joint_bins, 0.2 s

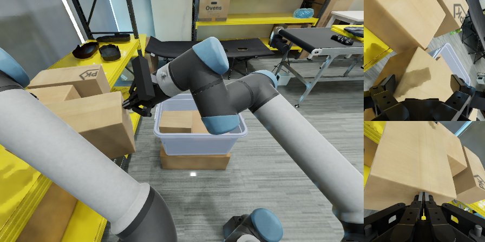R joints -145 -105 85 -117 -55 -70, 227 252 954, 15 81 -56, 80 23 55, 1. L joints -117 -109 68 -63 -131 4, 160 503 980, 67 -13 -73, 57 -54 62, 85. Camera -120 77 1240, 69 3 -72, 2 -100 -2

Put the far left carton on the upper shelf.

148 147 116 111 117 143 0 145 153 106 141 125 152 255
